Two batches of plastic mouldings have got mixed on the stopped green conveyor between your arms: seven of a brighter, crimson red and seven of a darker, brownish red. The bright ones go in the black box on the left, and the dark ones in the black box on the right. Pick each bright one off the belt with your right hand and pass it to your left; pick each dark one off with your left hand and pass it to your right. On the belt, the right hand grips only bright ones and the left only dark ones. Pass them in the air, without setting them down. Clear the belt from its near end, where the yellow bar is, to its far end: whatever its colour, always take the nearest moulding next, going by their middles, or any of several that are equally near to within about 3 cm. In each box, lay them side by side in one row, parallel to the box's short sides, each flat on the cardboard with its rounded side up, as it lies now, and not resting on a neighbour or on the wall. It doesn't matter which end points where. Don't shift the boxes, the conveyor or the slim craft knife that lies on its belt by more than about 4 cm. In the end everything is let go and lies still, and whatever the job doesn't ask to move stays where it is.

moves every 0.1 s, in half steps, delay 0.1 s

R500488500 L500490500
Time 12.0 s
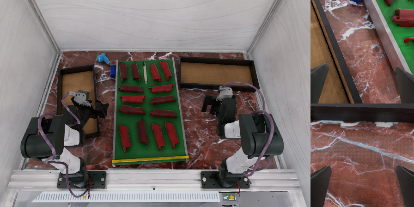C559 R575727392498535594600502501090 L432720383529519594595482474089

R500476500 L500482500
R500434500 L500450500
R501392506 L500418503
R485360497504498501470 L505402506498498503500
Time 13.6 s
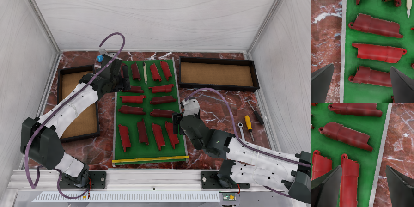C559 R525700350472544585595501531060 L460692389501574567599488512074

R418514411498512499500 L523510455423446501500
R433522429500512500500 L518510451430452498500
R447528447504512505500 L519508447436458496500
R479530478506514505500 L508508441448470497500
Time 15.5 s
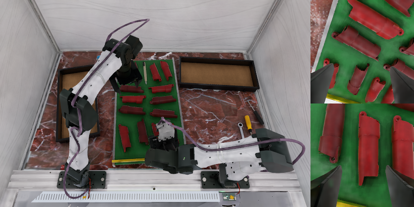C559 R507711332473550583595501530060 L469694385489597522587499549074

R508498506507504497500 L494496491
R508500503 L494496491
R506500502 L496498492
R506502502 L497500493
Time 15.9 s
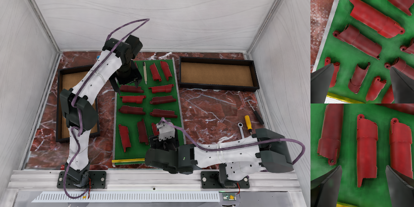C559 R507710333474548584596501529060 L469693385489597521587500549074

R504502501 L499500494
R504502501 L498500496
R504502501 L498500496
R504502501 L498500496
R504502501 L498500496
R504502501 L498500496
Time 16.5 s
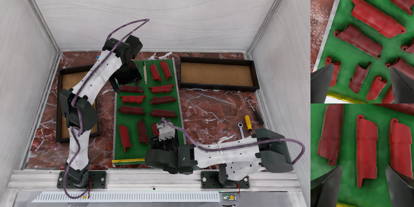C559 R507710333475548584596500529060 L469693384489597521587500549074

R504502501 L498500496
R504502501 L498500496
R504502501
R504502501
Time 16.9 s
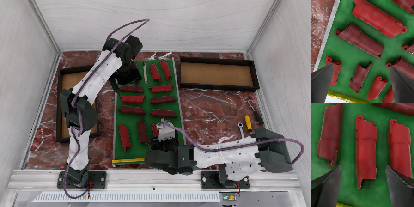C559 R507710333475547585596500528060 L469693384488597520587500549074

R504502501
R503504500
R506510502
R508518503500500500500
R506532502
R500538503
R493542503
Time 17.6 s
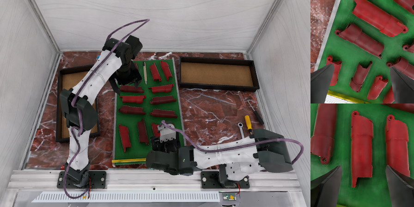C559 R509714333476548585596498528060 L469693384488597520587501548074

R490542503500500507500
R488536503500500507500
R488526503501500508500
R485516504500500510500
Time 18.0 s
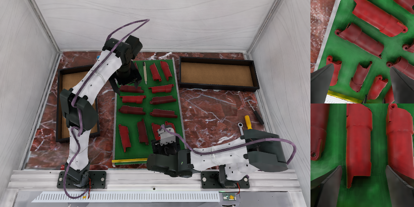C559 R510721333477548585596496528060 L469693384488597520587501548074

R488508503501500508500
R488502503500500507500
R490498503
R493498503
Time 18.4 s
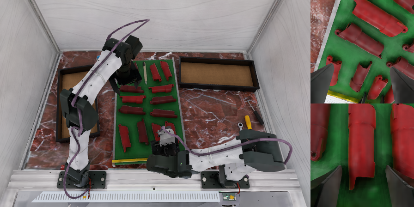C559 R509723333476547585596499528060 L469693384488597520587501548074

R495498504
R495498504
R495498504
R496500502
R496500502
hold
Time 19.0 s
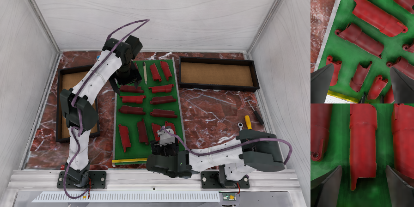C559 R509723333475547585596499528060 L469693384488597520587501548074

hold
hold
hold
hold
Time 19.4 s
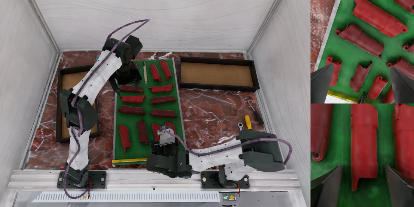C559 R508723333475547585596500528060 L469693384488597520587501548074

hold
hold
R500500500500500500460
R500500500500500500460
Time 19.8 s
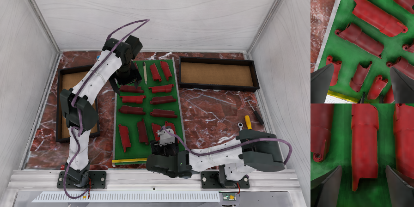C559 R508723333475547585596501528054 L469693384488597520587501548074

R500500500500500500468
R500500500500500500481
R500500500500500500481
R500500500500500500481
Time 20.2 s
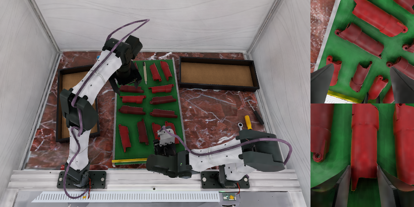C559 R508723333475547585596501528036 L469693384488597520587501548074

R500484500
R500468500
R495424506500498500490
R489380512
R449368547500488503490
R423386580497480500490
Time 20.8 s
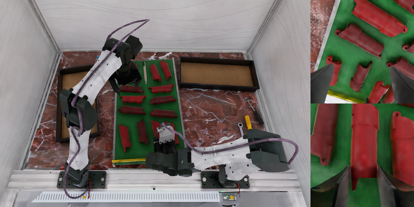C559 R506714334474546585596501529036 L469693384488597520587501548074

R404442606499470492490
R379474613497460493490
R370492598498458499490
R371488587499458504490
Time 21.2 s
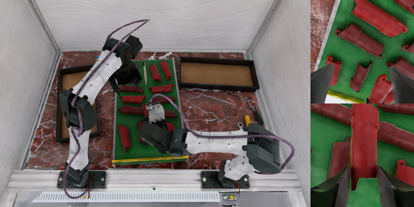C559 R497707351472549583594497534036 L469693384488597520587501548074

R394476561502466511490
R414468544504474515490
R441464524503482517490 L501504498500498500500
R455462514504486515490 L504510495
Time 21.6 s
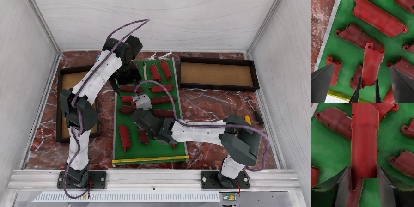C559 R486711361464551578589495545036 L469693384488597520587501548074

R463462510504490515490 L504522491498496499500
R469462509504492515490 L505534486
R471462509502494514490 L505532489
R471464509502496514490 L509516494505498496500
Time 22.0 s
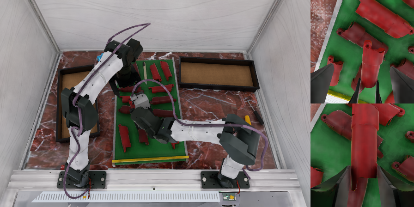C559 R484710361461551577588495548036 L468698382486598515587505549074

R474464508502496514490 L509498501509500494500
R474464508502496514490 L506488502512498494500
R474466508502496514490 L503482502512498494500
R474466508502496514490 L503482500509498494500
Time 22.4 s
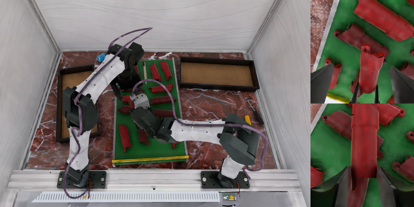C559 R484710361461550577588495548036 L469701382486598515587505550074

R474466508502496514490 L501482498508500496500
R474466508502496514490 L501484498508500496500
R474466508502496514490 L501484498508500496500
R477468508501498513490 L501484498508500496500
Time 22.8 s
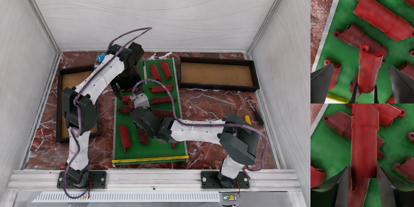C559 R483709361460550577587496548036 L469701382486598516587504550074

R484476505501498508490 L501484498508500496500
R492488501 L500484497507500497500
R497496500 L501484498505500496500
L500488500
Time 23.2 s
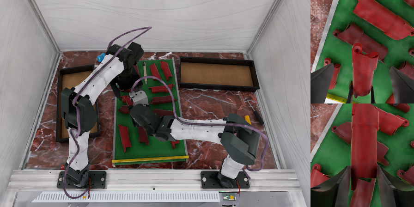C559 R481706362457548577587499549036 L469700382487598517587503550074

L500490500
L500490500
L500490500
L500490500
L500490500
L500490500
L500492500
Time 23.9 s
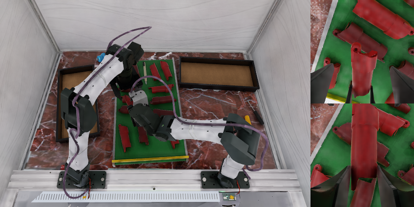C559 R480706362457547577587500549036 L469700381488598517587502550074

hold
hold
L500506500
L500508500
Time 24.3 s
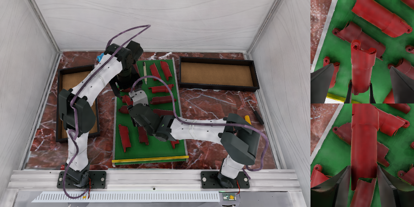C559 R480706362457547577587500549036 L470698382489598519587500550074

L500506500
L500506500
L498514503
L496520505497502500500
L499532502
L503536500
L504540495
L508536496
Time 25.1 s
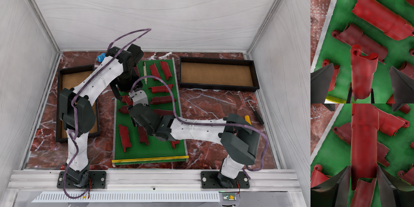C559 R480706362457547577587500549036 L469703381488598517587502550074

L508528499
L509522501505502496500
L508514503
L508510503
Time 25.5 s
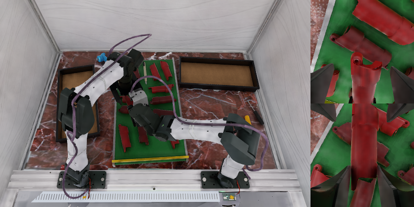C559 R480706362457548577587500549036 L469708380488598517587502549074

L506504505
L505504504
L503502500
hold
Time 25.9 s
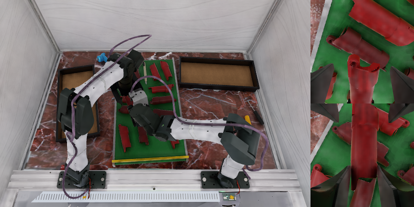C559 R480706362457548577587500549036 L470708380489598518587501549074

hold
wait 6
L500500500500500500460
L500500500500500500460
L500502500500500500460
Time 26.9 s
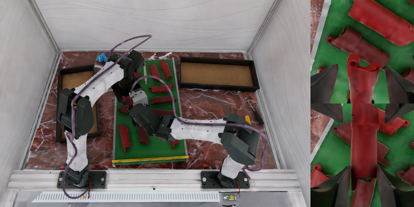C559 R480706362457548576587500549036 L470709380489598518587500549052

L498502499499500502476
L498500499499500502476
L498500499499500502476
R502500501500500500529
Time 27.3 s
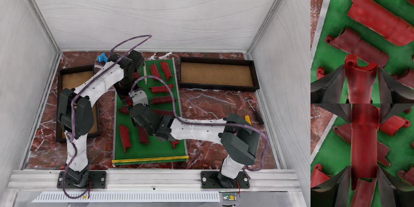C559 R480706362456548576587500550036 L470709380490598518587500549041

R502500501500500500529
R502500501500500500526
hold
hold
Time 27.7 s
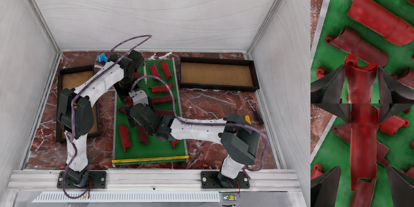C559 R480706362457548576587500549064 L471709380490598518587500549041

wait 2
R508498486
R514496473
R532488439 L492496514
R551482406500502500500 L486492527
R528478372500512500500 L462486549500518503490
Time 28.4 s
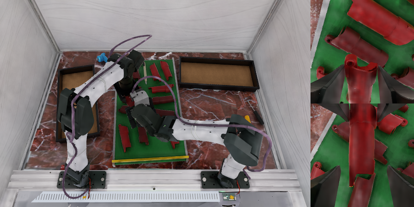C559 R482704359456547576587500550064 L471708380490598519587499549041

R499476361498522499500 L439488564495534506490
R457502378498536496500 L411498572492554511490
R432520399499548492500 L400504571491570513490
R446560439500548490500 L402508560489582515490
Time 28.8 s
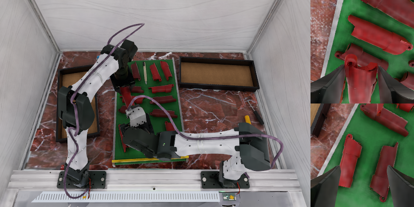C559 R476697337457546577588504547064 L463703390491597523593500537041

R474588464502542487500 L407506556491590513490
R517584490505532489500 L412508557491592513490
R524556500507522493500 L409510558493594513490
R519524504508514499500 L409514558493594513490
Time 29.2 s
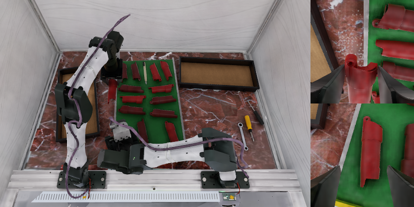C559 R467709330471550582594500533064 L449701400493597524600507501041

R516512505508510499500 L407516556495594511490
R516512502508508496500 L409516558497596510490
R516514502506506495500 L410518556499596509490
R516514502506504495500 L411520554501596508490
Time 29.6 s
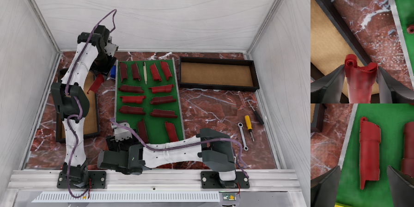C559 R468709331473549583595502530064 L435701408497597525591513461041

R517514500506504492500 L412522557503596507490
R517516500506504492500 L413528556504596505490
R517516500506504492500 L413530558506596505490
R517516500506504492500 L415542552506596502490
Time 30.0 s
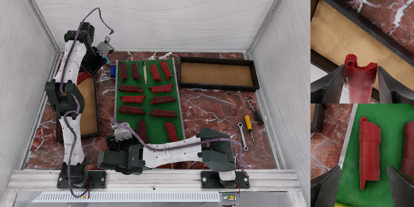C559 R468709331473549583595503530064 L421702415503596526567518428041

R517514500506504492500 L417548553507596500490
R517514500506504492500 L434566551506582499490
R516516499506504492500 L450580545507568497490
R514516501505502494500 L477576538504546495490
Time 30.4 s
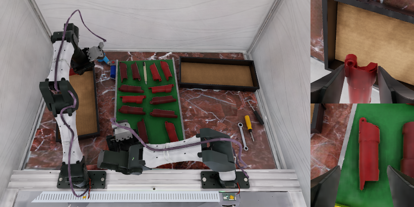C559 R468709331474549583596502529064 L407707421510596526535521409041

R513516499505502494500 L493564540505530494490
R514516498505502494500 L500548537505518494490
R514516498505502494500 L501534530506510492490
R513516499505502494500 L500518524507506493490
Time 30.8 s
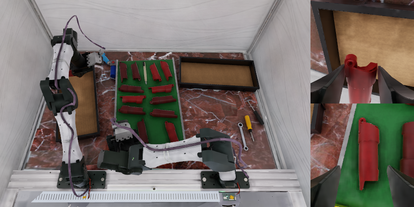C559 R468709331474548583596502529064 L405715424513597522522519404041

R513516499505502494500 L500510520507504493490
R514516498505502494500 L500510517507504493490
R514516498505502494500 L498510516506504492490
R513516499505502494500 L499512514505504494490
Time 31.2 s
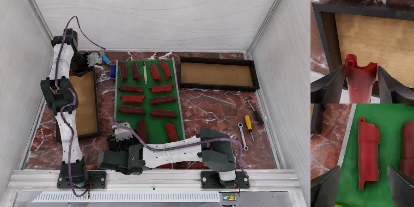C559 R468709331474548584596502529064 L406715425513596523521520404041

R512516497505502494500 L499512512505502494490
R514516498505502494500 L499512512505502494490
R512516497505502494500 L498512513505502494490
R514516498505502494500 L499512512503502492490
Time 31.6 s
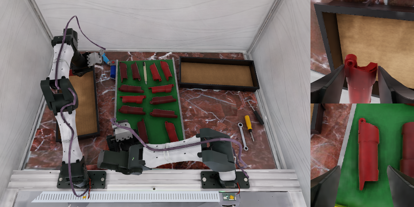C559 R468709331474548584596502529064 L406715425513596524520521404041

R512516497503502492500 L500512510503502492490
R512516497503502492500 L500512510503502492490
R512516497503502492500 L500512510503502492490
R511516498503502492500 L500512510503502492490
R511516498505502494500 L500512510503502492490
R511514498505500494500 L497512510502502494490
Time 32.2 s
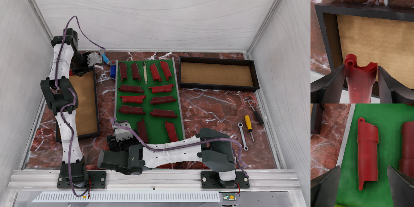C559 R468710331475548584596502528064 L406715425514596524520521404041

R510510497505500494500 L496512509
R510510497504500495500 L494512505
R510508497504500495500 L496508505
R510508497504500495500 L498504503
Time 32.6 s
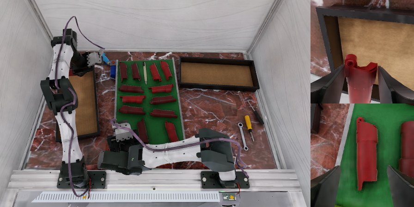C559 R469710331475548584596501528064 L406716426516596525520521404041

R510510497504500495500 L498504503
R510510497504500495500 L496504502
R510510497504500495500 L496504502
R508510496504500495500 L496504502
R511516495502500497500 L498512503
R512522497500498500500 L498522503
R510534497 L495538506
R504540498 L495554506496500499490
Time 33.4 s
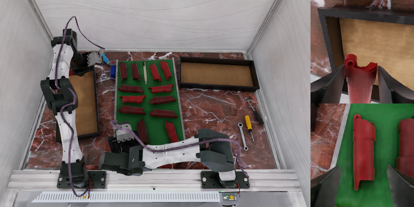C559 R470713331476549584596499528064 L406717427517595525520522404041

R492536497498500506500 L495558511
R490542497498500506500 L494564515
R492544497 L493564513
R495544496 L494560508
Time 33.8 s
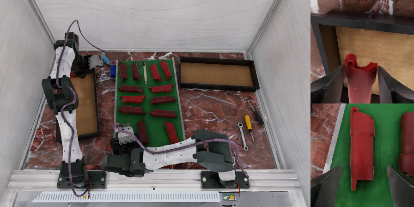C559 R471718331476548584596500528064 L406724428517596524520521404041

R495532496 L495546506
R494522498 L495536504
R495514496 L496526502
R497512498 L497524498
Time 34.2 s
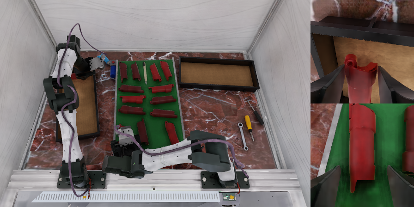C559 R470722331475548584596500528064 L405728430517595525520522404041

R498512499 L496522495
R500512497 L497522493
R500512497 L497522493
R501512498 L497522493
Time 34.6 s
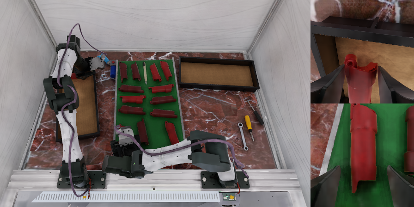C559 R470722331475548584596501528064 L405728430516595526520522404041

R501512498 L497522493
R501512498 L497522493
R501512498 L497522493
R501512498 L497520493
R501512498 L497516493
R500508497 L497514493
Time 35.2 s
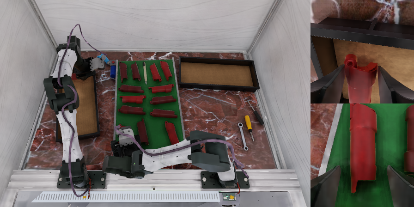C559 R470722331475548584596501528064 L405729430517595525520521404041

R500504497 L497514493
L496512495
L496510495
L498510496
L498510496
L498510496
L498510496
L498510496
L498510496
L498510496
L498510496
L498510496
L498510496
R498500499500498500460 L498510496498500499514
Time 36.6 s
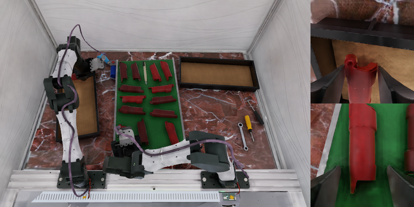C559 R470723331475548584596501528064 L405730430517596524520521404041

R498500499500498500460 L498510496498500499509
R498500499500498500463 L498510496498500499508
R500500497500498500481 L500506497
R500500497500498500481 L500506497
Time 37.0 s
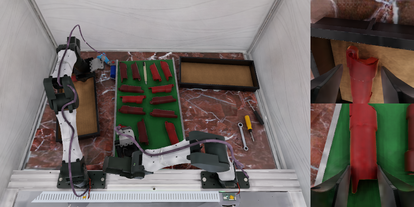C559 R470723331475548584596501528036 L405730429517596524520521404050

R500500497500498500481 L501504496
L500504497
R501486498 L502488494
R501472498 L501472491
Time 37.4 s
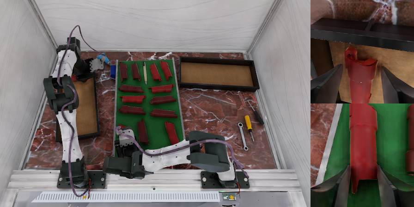C559 R470723331475547584596502528036 L405731429517596524520520404049

R504432501 L505430484500496500500
R506390505 L509388474
R523368544500490500490 L534360463498474499525
R533358583502482504490 L560350452497454500525
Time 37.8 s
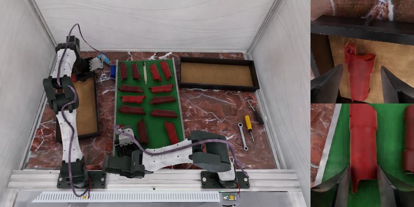C559 R470719330475549583596500529036 L405726428517596523521520404053

R553394625503474502490 L584368435494434498518
R559438651504470498490 L602380428491424499500
R538476636505466496490 L604396427493416500500
R511492611507464497490 L592416424491410499500
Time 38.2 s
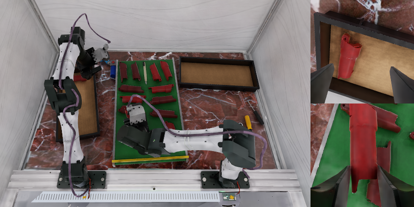C559 R481706349469551581594502535036 L417711423514596525544517412074

R484486573508468503490 L580436420490404497500
R473478552509474509490 L576442419490402497500
R470472528509480509490 L575442421494400498500
R477476518507488507490 L576440422497402498500
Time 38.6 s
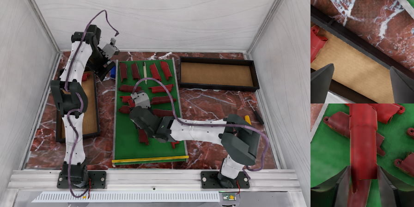C559 R483709360461551576589500545036 L431706414507597522575510434074

R487482515505494504490 L580442420498402499500
R494486515505498504490 L582442421501404498500
R495486516505498504490 L579448421501402498500
R495486516505500504490 L576454419504402498500
